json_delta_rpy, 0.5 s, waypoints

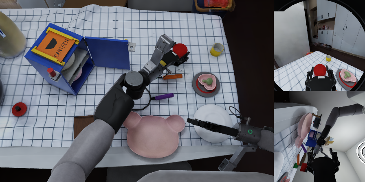R 291 -115 136, 26 96 4, -31 4 95, 69. L 585 -101 107, 68 -69 -26, -71 -70 0, 58. Camera 116 73 856, 37 -1 -93, -1 -100 0

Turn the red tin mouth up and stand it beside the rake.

{"right": {"position": {"x": 6.6, "y": 20.8, "z": 4.8}, "rotation": {"roll": 0.5, "pitch": -0.5, "yaw": 0.1}, "grip": 1.00}, "left": {"position": {"x": -67.1, "y": 15.3, "z": 25.5}, "rotation": {"roll": -10.6, "pitch": 12.3, "yaw": -6.6}, "grip": 0.73}}
